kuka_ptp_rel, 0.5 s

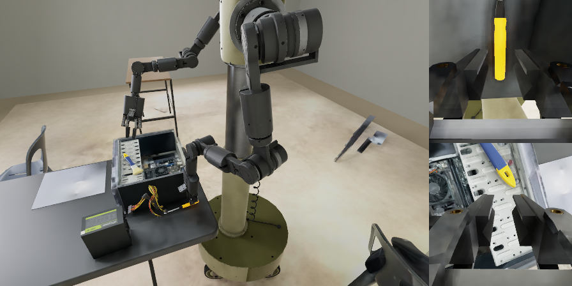R joints -52 94 74 -50 26 72 -81, 609 -87 258, 19 37 -91, 98 0 20, 19. L joints -79 -87 146 -84 6 64 -82, 298 168 56, 8 -19 -98, 41 -89 21, 28. Torso joints 412. Base. Camera 204 899 876, -2 -82 -56, -100 3 0

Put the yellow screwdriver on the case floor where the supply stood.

R: GRIP(19.6)
L: PTP_REL {A1 -0.26, A2 -1.09, A3 -0.26, A4 3.78, A5 0.73, A6 -2.75, A7 0.16}
L: GRIP(22.1)
